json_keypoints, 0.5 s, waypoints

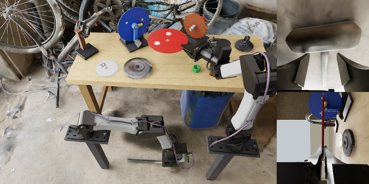R 396 -105 687, 69 72 0, -1 1 -100, 4. L 63 -56 31, 1 -13 -99, -100 -3 -1, 64. Camera -410 -17 1332, 61 12 -78, 12 -99 -6
{"right": {"points": [312.5, -191.6, 686.8, 395.9, -105.3, 699.0, 395.7, -105.1, 675.0]}, "left": {"points": [62.4, -40.8, 149.6, 21.4, -57.4, 30.4, 105.5, -55.3, 30.8]}}

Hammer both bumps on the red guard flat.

{"right": {"points": [312.5, -191.6, 687.0, 395.9, -105.3, 697.0, 395.7, -105.1, 677.0]}, "left": {"points": [61.0, -32.6, 132.9, 19.0, -45.6, 13.4, 103.8, -42.7, 13.4]}}
